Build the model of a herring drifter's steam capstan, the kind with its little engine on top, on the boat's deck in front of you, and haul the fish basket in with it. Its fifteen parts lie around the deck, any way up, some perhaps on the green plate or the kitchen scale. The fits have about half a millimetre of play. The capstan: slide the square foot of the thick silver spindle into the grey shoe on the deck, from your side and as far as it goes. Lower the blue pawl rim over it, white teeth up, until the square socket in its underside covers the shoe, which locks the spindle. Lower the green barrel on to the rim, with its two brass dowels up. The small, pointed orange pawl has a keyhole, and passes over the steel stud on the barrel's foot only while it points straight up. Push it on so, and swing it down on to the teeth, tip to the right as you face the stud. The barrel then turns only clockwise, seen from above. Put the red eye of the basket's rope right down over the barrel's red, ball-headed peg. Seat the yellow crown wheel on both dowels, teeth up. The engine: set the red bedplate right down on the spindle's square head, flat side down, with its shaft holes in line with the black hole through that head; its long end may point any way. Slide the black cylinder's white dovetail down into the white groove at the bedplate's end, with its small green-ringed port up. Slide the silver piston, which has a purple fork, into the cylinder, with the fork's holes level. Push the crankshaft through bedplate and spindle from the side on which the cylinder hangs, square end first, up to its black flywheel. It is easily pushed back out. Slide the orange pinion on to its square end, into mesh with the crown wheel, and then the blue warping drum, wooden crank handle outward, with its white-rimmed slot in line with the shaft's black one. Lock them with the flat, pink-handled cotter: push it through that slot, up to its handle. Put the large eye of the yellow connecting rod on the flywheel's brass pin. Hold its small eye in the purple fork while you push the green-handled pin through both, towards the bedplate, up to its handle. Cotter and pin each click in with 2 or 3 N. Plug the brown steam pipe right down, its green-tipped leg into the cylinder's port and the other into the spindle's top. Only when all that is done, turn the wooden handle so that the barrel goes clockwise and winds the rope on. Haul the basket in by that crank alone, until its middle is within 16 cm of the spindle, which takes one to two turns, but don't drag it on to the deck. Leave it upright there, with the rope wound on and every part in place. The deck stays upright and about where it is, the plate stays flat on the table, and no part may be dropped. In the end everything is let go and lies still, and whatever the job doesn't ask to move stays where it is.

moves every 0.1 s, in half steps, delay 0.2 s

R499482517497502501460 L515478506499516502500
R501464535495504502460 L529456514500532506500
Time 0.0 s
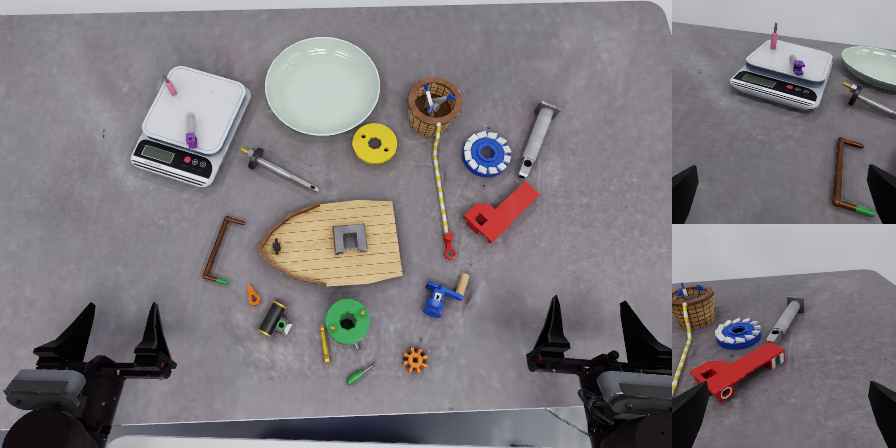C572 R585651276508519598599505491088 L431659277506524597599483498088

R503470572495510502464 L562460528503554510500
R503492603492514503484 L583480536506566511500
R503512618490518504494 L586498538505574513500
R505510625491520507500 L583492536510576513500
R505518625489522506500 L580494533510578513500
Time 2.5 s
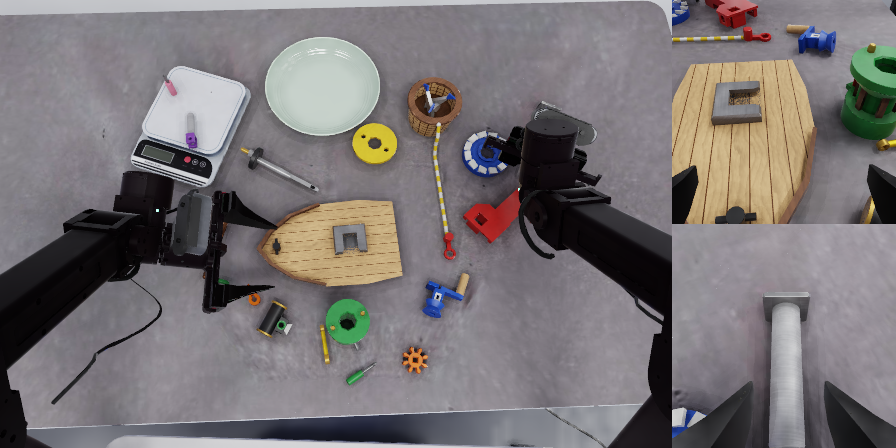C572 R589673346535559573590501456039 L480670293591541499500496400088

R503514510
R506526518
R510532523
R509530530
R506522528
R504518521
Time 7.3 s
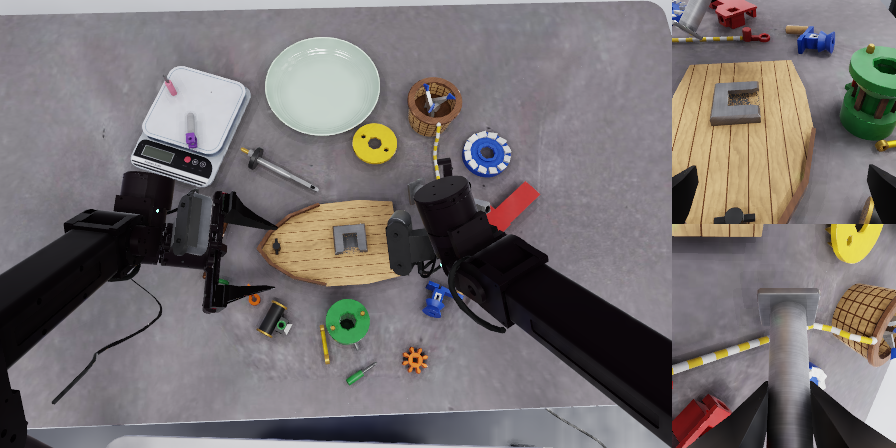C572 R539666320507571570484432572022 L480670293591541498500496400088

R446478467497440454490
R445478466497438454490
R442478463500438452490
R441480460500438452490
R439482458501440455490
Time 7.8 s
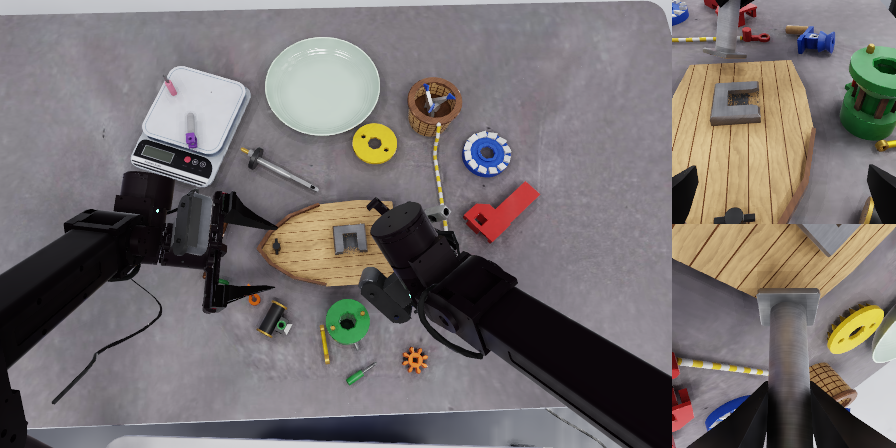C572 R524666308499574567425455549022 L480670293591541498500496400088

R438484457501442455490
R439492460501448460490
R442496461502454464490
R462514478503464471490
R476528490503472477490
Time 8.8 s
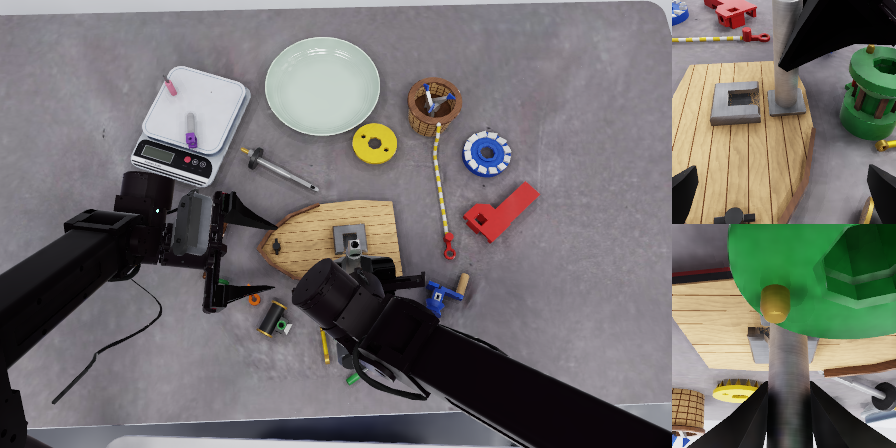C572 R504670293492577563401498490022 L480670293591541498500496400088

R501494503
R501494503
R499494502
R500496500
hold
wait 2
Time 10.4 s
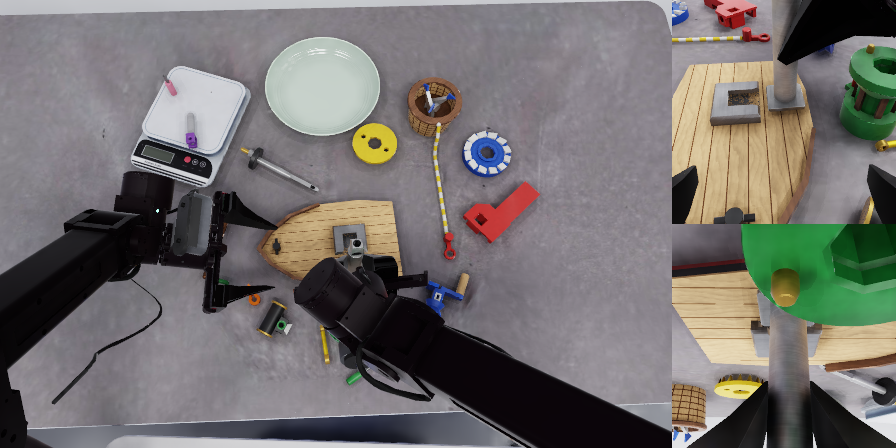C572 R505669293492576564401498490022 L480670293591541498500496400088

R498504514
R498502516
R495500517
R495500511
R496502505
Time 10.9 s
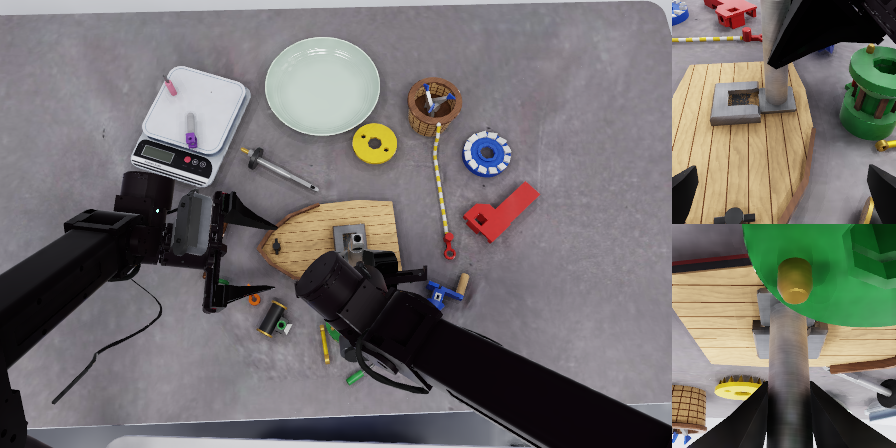C572 R505670295493576564400498490022 L480670293591541498500496400088

R497502503
R497502503
R497500503
R497500503
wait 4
R500500500504500500490
hold
R500500506
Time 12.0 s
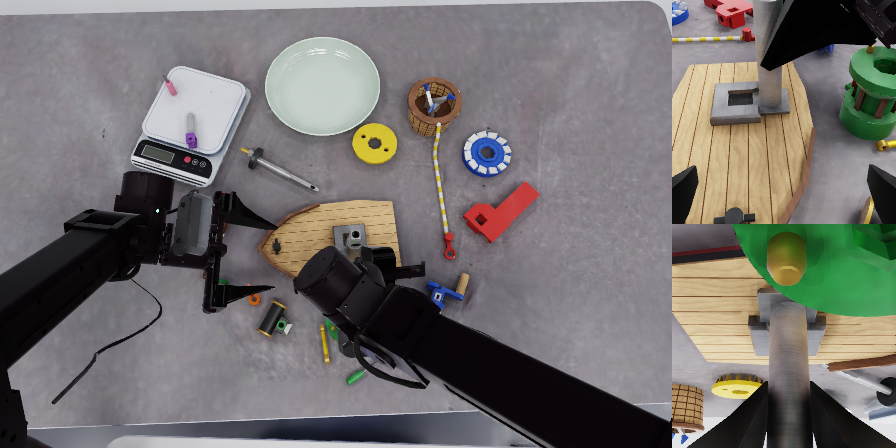C572 R505670296492576564400498490022 L480670293591541498500496400088

R498500514
R498500521
R497500523
R498500521
R498500521
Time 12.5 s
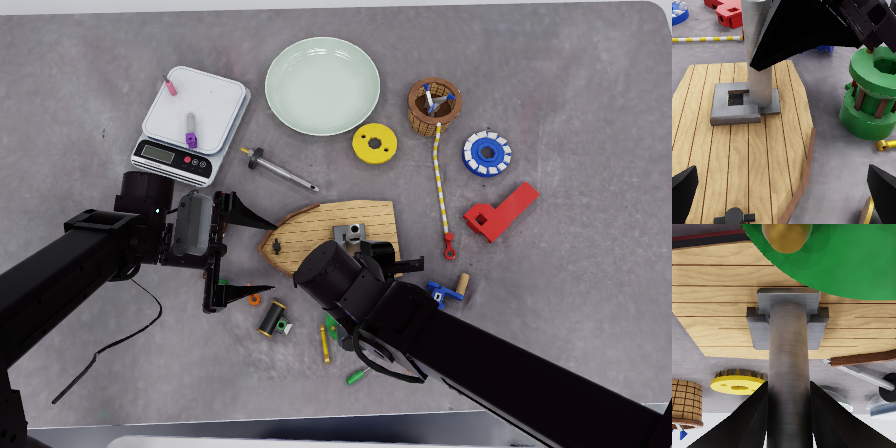C572 R504670299492575566400498490022 L480670293591541498500496400088

R497500512
R498500504
hold
hold
R500500504
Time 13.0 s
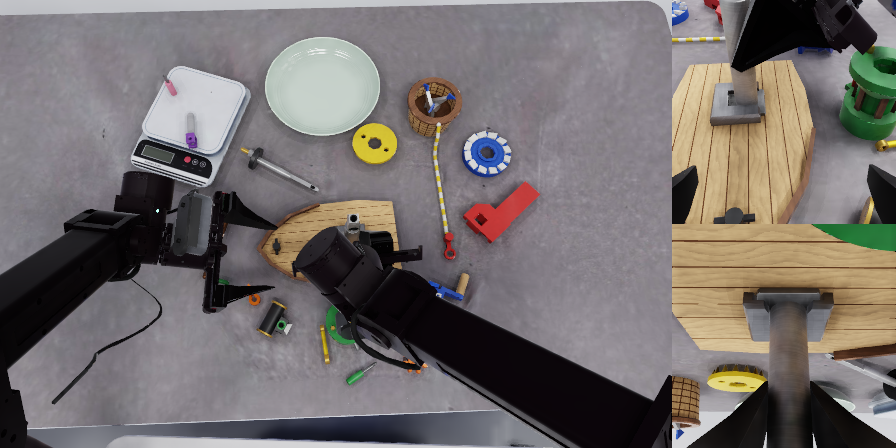C572 R504670302492575566400498490022 L480670293591541498500496400088

R498500510
R499500513
R499500513502500501490
R499500508
hold
hold
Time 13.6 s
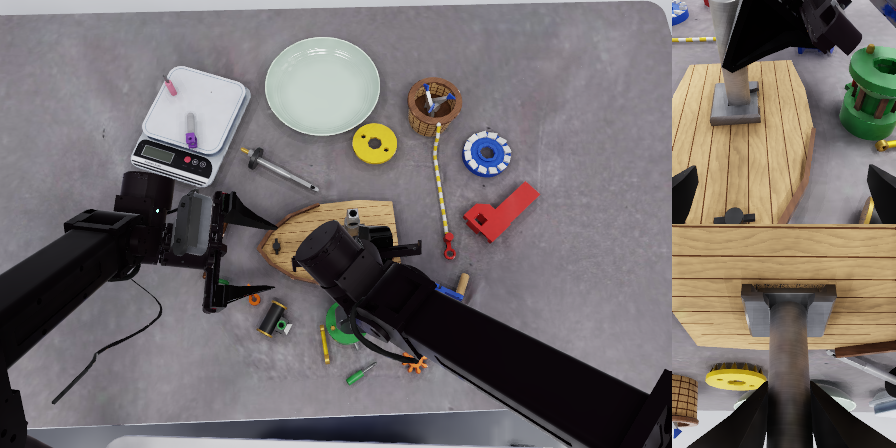C572 R504670304492575566400498490022 L480670293591541498500496400088

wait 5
R499500502501502503514
R499500502501502503509
R500500500500500500506
R506504492
R506506490495500496500
R504504491
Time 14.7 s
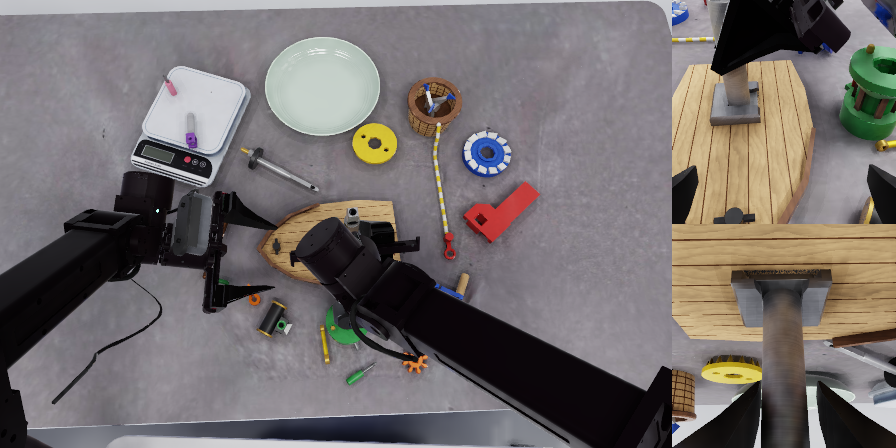C572 R503669306491573568401496491031 L480670293591541498500496400088

R502502494
hold
hold
hold
R502482486500500500540
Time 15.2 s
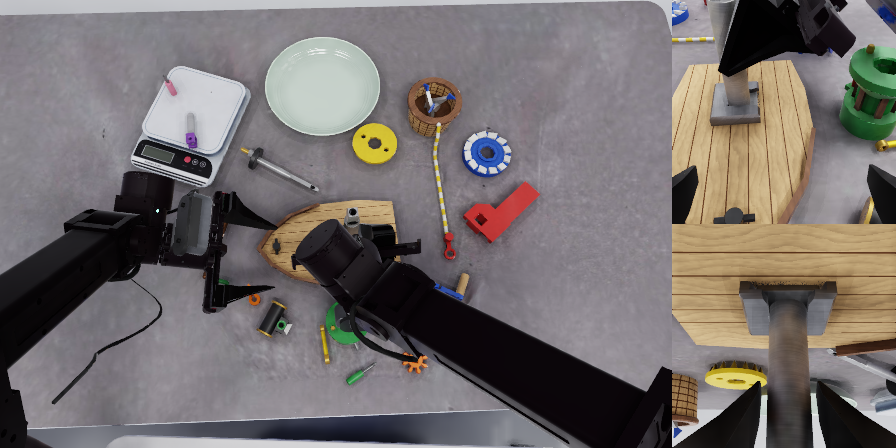C572 R504670305492574566400498491031 L480670293591541498500496400088

R504466469500500500540
R519458449497512514540
R536460439492526525525
R563478457487540538512
R581496477485548548500
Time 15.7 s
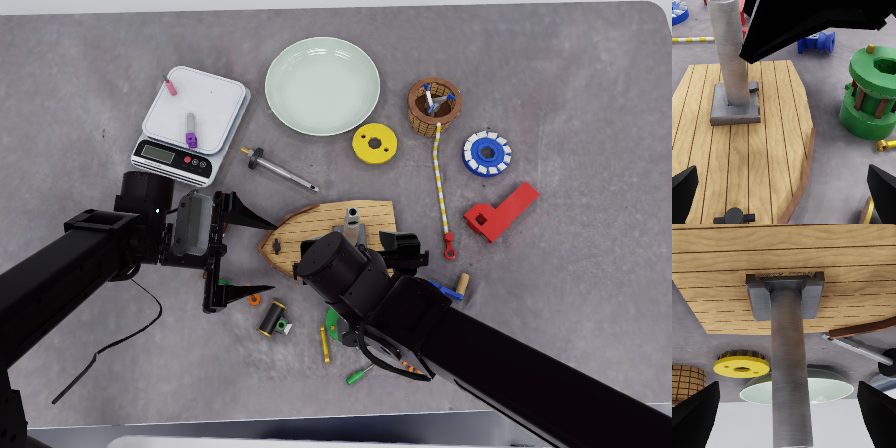C572 R506663298491574566400492495080 L480670293591541498500496400088

R584510500484554554500
R573510513485554557500
R559508520486552559500
R556506523486552559500
R550506525486552559500
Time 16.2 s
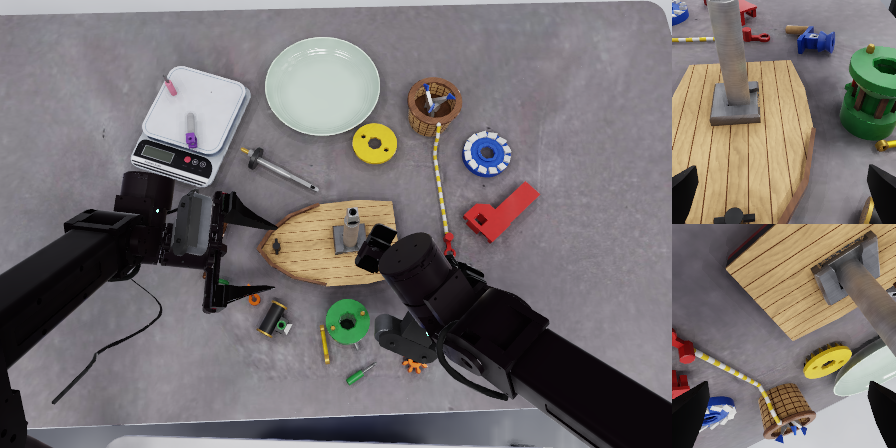C572 R524661296489577562416460535087 L480670293591541498500496400088

R548506526486552559500
R547506528486550559500
R545506532488550560500
R543506533488552560500
R540504534488552560500
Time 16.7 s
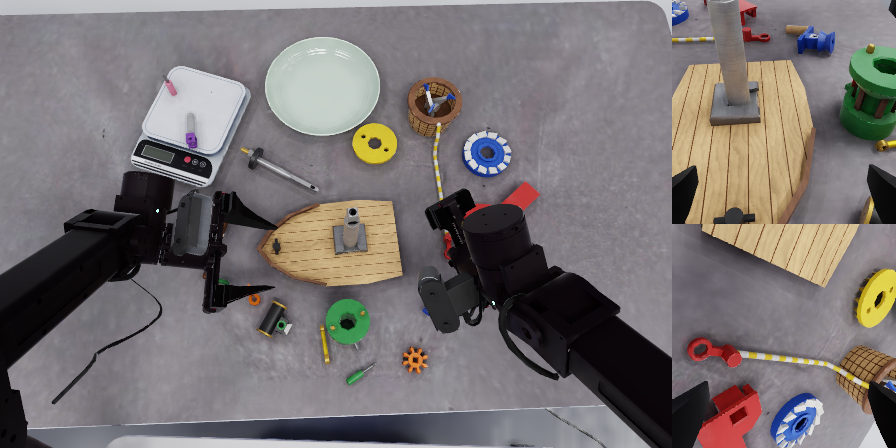C572 R539662304482578560462438569087 L480670293591541498500496400088

R541504538488550560500
R540506540488550560500
R541506543488552560500
R540506545488552560500
R542506552489552558500
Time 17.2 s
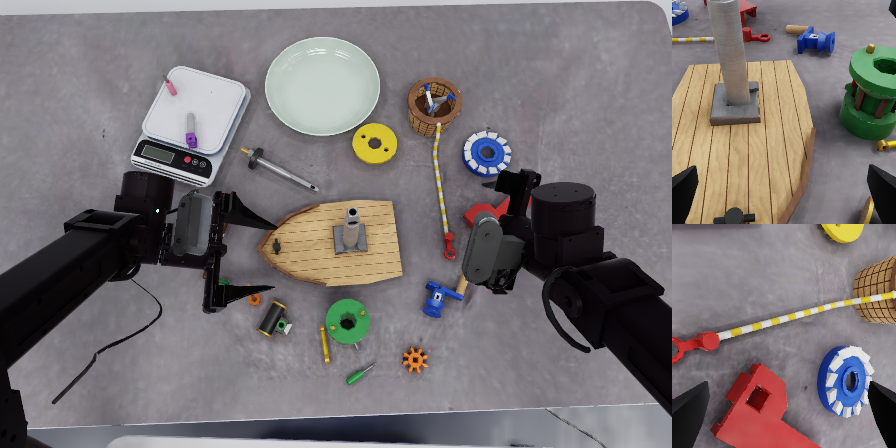C572 R553664313475574562522442579087 L480670293591541498500496400088

R539502557491552559500
R536502565492550557500
R535504568492548557500
R526508569495542550500
R517512570495538543500
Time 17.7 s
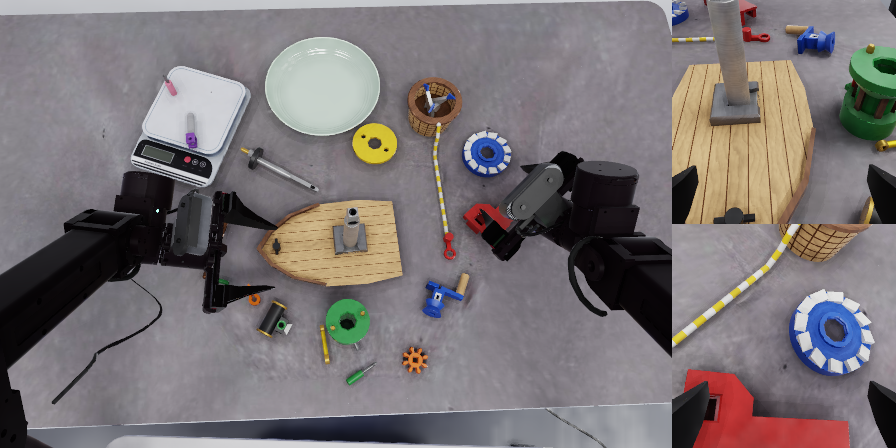C572 R565667324472570565569468565087 L480670293591541498500496400088

R503516562496530535500
R495518554499524530500
R493508534501514518500
R493498517503504510500
R496490509505500504500
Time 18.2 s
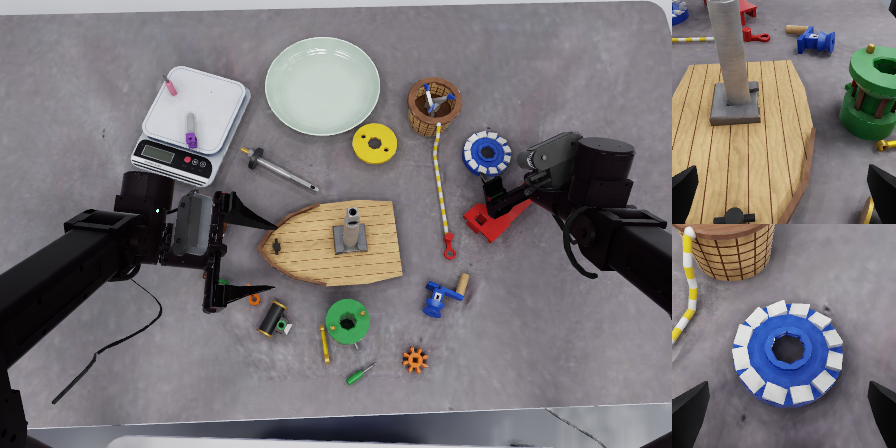C572 R571673338471566569591496542087 L480670293591541498500496400088

R497492507
R497494507
R498496506
R498498504
hold
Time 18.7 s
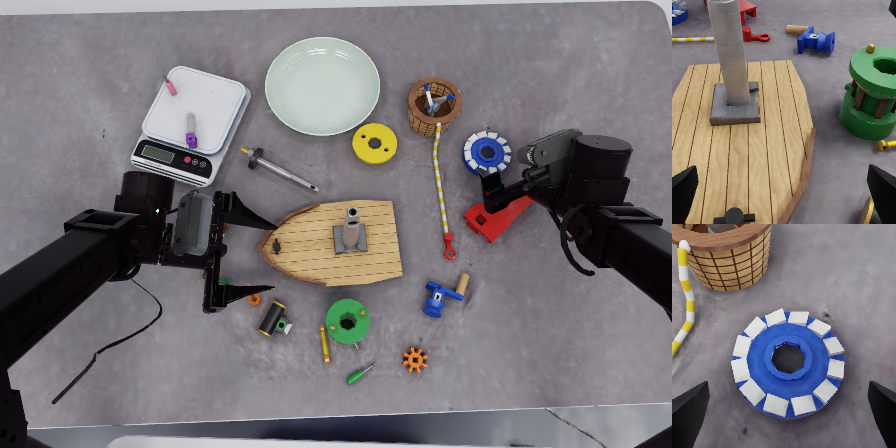C572 R570673339470565570592499539087 L480670293591541498500496400088

hold
hold
R496514509
R493528521
R488536530
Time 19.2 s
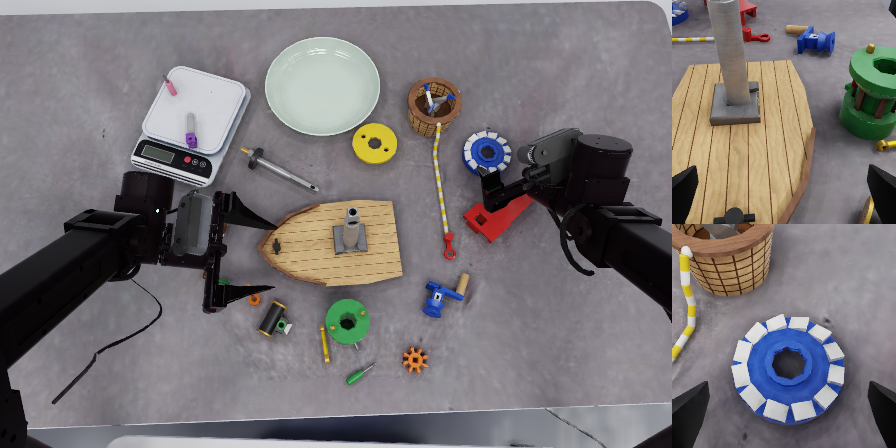C572 R570673340470564571592499540087 L480670293591541498500496400088

R484536533
R488530530
R493524523
R497510514
R500500506
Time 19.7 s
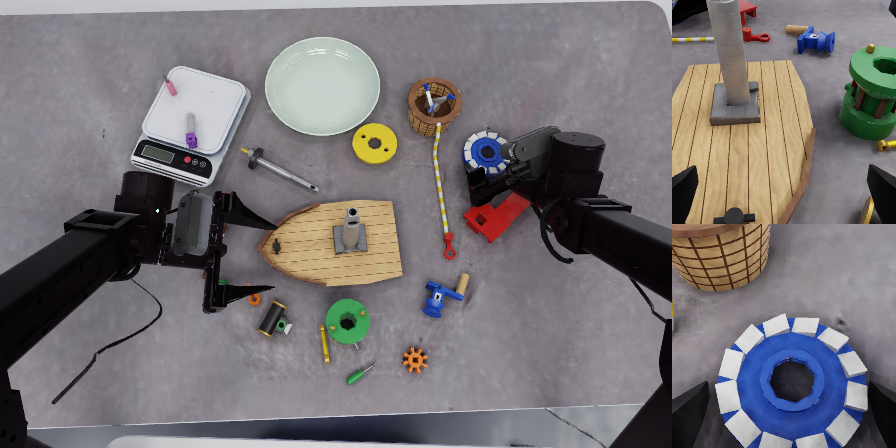C572 R567682345469565570591500540087 L480670293591541498500496400088

hold
hold
hold
hold
hold
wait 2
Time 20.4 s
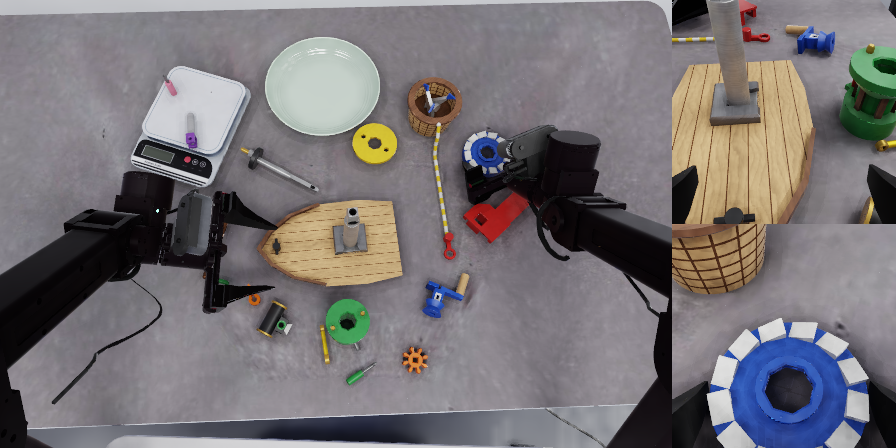C572 R567683347470564570592500540087 L480670293591541498500496400088

R499500502500502500460
R500500500500502500460
R500500500500500500460
R500500500502500501460
R500500500502500501460
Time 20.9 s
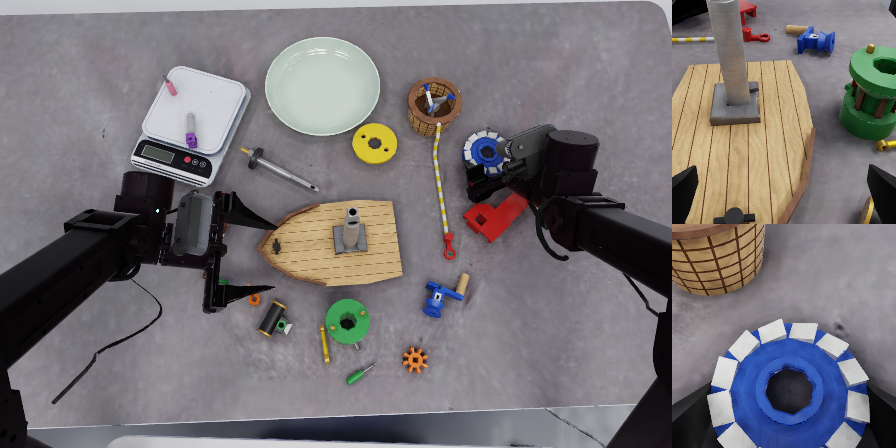C572 R567683347470564571592499539080 L480670293591541498500496400088

hold
hold
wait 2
R498478499500498500490 L504480510502496490500
R498456499500494500490 L506460522501494481500
R481428488500480500490 L511452537502492473500
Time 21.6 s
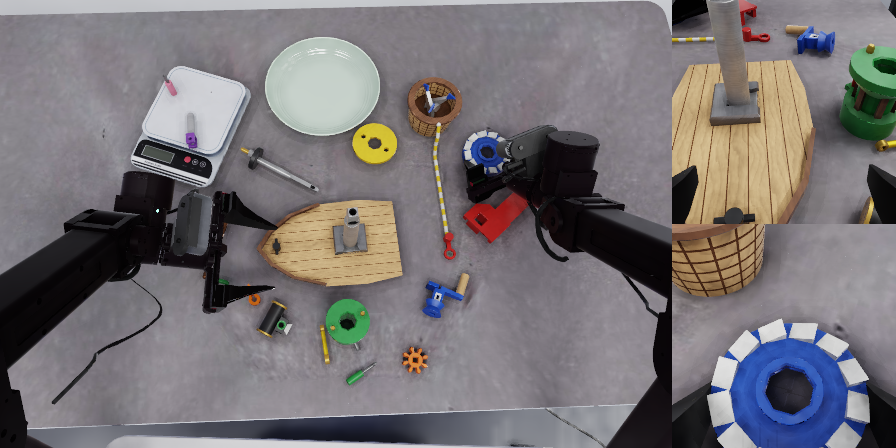C572 R567683347470564571592499539080 L480670293591541498500496400088

R464412477501468498490 L513454547502490468500
R433412453499450497490 L520476541502492473500
R413418438497436497490 L522498531501494481500
R400426429496424498490 L515502517500496489500
R401432425496422498490 L507496509
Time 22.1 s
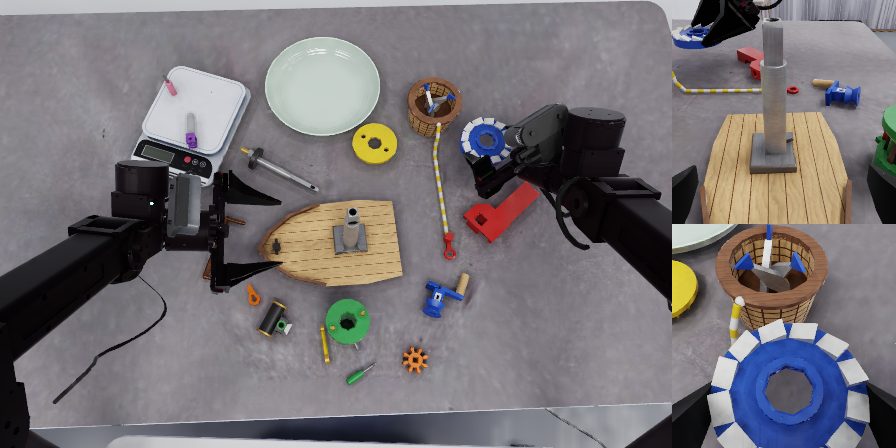C572 R558665343456563563581499558080 L484663301597522505506497400088

R402440423497420497490 L500494504
R401442420499420497490
R400448416498418499490
R400452411494418500490
R401456410494424500490
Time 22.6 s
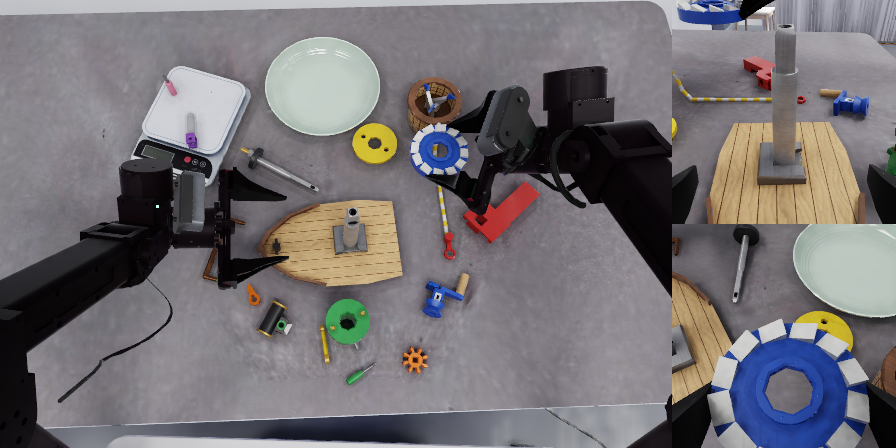C572 R533648329429564528533496594080 L485662303598519506507497400088

R400460407494428500490
R411476416494442500490
R423490423493454501490
R455518447493468501490
R475536466495476502490
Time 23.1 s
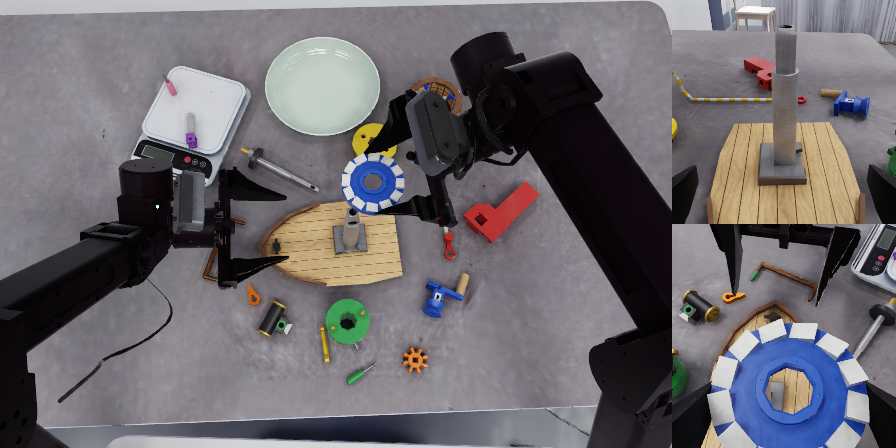C572 R508639312426566487480497598080 L485662303598519506507497400088

R492528482496488500490
R500510489496496500490
R499496491
R499496491
R500496489
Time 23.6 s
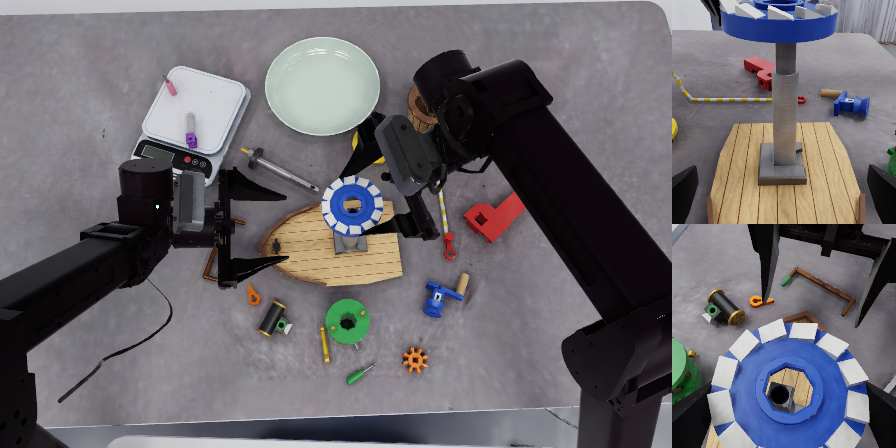C572 R503644307428566477468497595080 L485662303598519506507497400088

R500496489
R499496491
R499496493
R500496496
R499496497
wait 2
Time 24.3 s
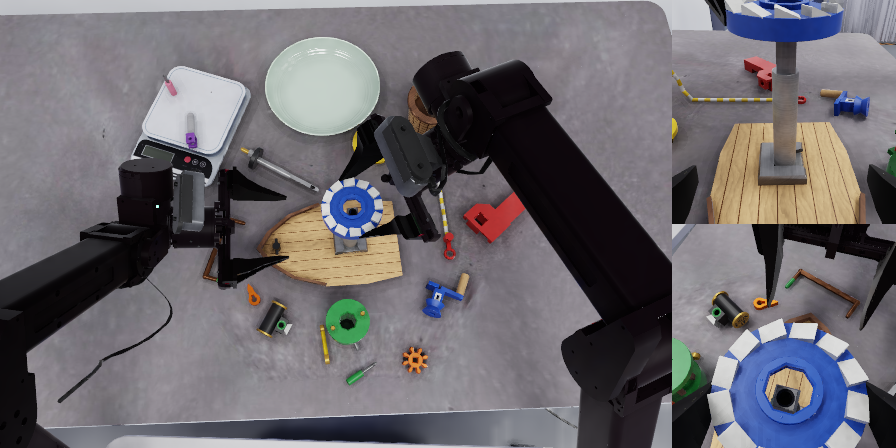C572 R503644306428565476467499594080 L485662303598519506507497400088

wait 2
R502500501
R503502499
R502512501
R502522501
R500528504
R500526504
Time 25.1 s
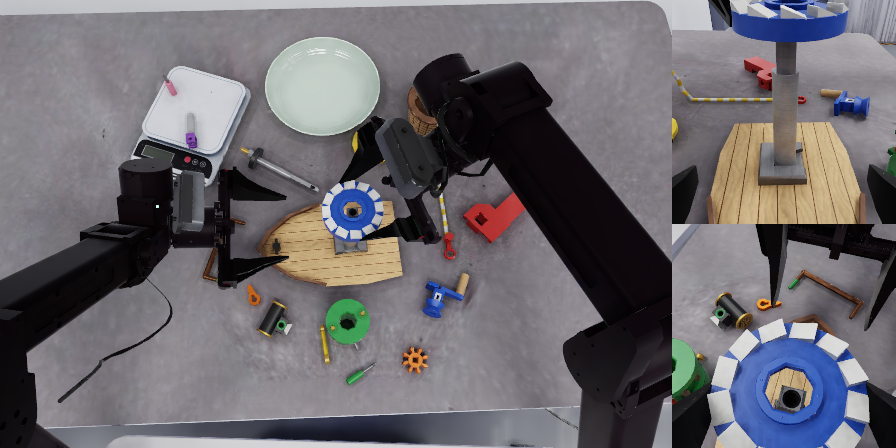C572 R503645305428565475467500594080 L485662303598519506507497400088

R500528504
R502530505
R502530505
R500532504
R500522504
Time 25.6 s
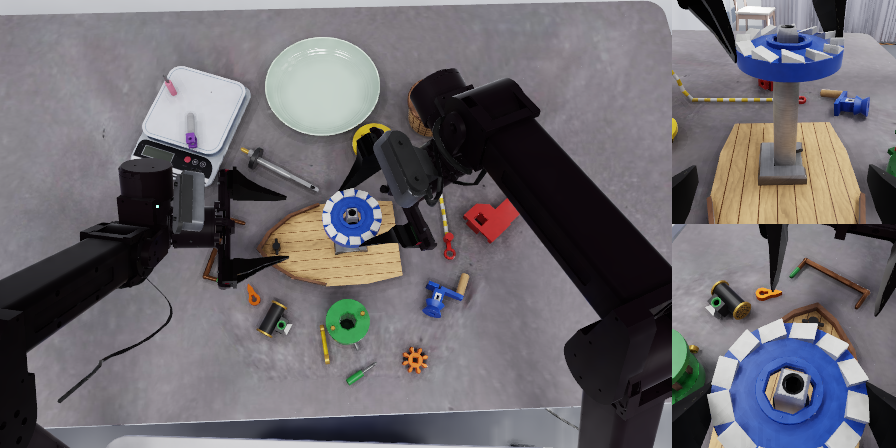C572 R503651305428565475467499594080 L485662303598519506507497400088

R500512504
R501506503
R501506503
R501506503
R501506503
R501506503
R501504503
hold
